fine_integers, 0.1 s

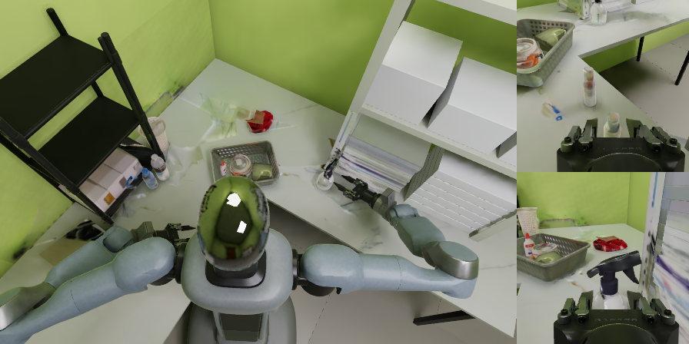R 459 -384 123, 66 67 -34, 71 -70 0, 49. L 200 200 91, 33 -72 -61, -91 -42 0, 42. Camera -179 -41 1287, 49 0 -87, 5 -100 2
45866,-38431,12284,-20913,-8682,-14617,4862,19966,20031,9114,20764,-13191,10188,4170

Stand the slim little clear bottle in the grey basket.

45870,-38429,12290,-20927,-8673,-14611,4800,20302,18694,7980,20741,-13221,10117,4210
